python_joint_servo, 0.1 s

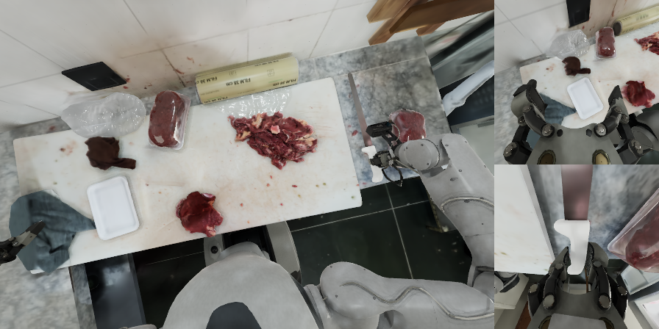R joints -55 21 44 -100 13 -4 69, 261 -563 40, 0 0 -100, 0 -100 0, 31. L joints 110 -30 -161 -118 -7 -17 -80, 359 444 312, 78 -30 -55, -37 -93 -2, 121. Camera 311 -92 782, 7 -2 -100, -25 -97 0
right.servo_j([-0.954, 0.361, 0.759, -1.743, 0.222, -0.065, 1.198])
right.gripper.move(0.031)
left.servo_j([1.913, -0.526, -2.812, -2.051, -0.120, -0.297, -1.390])
left.gripper.move(0.121)

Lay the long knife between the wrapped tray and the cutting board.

right.servo_j([-0.974, 0.318, 0.748, -1.686, 0.198, -0.089, 1.182])
right.gripper.move(0.000)
